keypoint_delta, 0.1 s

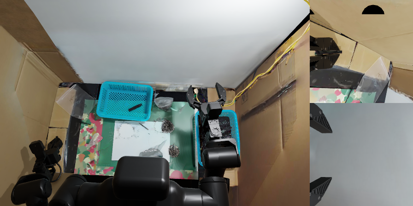R 206 951 396, -10 24 97, 99 -1 10, 108. L -518 1201 174, -18 77 61, 96 0 29, 8. Camera 1229, -1 95 30, 100 1 0

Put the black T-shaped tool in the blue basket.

L499479500490498500506498504
